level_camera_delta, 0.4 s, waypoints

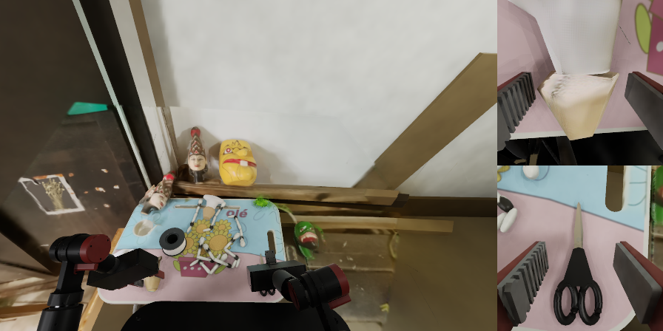R 82 673 298, -8 84 54, 99 0 14, 45. L -275 708 272, 29 94 17, 92 -32 23, 63. Base. Camera 739, 2 65 76, 100 -4 0

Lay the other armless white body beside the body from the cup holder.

R500500500500500500501 L494480496500500500499 B500500500
